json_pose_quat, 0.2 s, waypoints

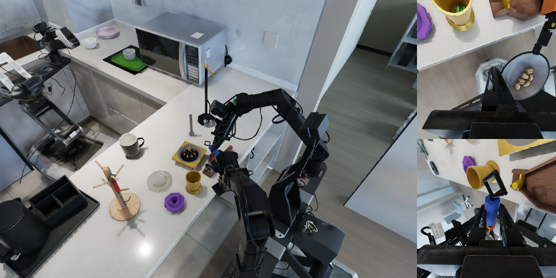R 369 9 149, 3 70 -71, -11 -71 -70, 20. L 240 123 124, 37 -29 -88, -34 -93 16, 0. Camera -49 611 996, 41 -55 -73, -80 -60 1
{"right": {"position": [0.369, 0.009, 0.149], "rotation": [0.378, -0.924, 0.057, 0.006], "gripper": 0.020}, "left": {"position": [0.240, 0.123, 0.124], "rotation": [0.119, 0.959, -0.149, 0.211], "gripper": 0.000}}

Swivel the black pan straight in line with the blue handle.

{"right": {"gripper": 0.000}, "left": {"position": [0.223, 0.112, 0.125], "rotation": [0.121, 0.957, -0.152, 0.215]}}
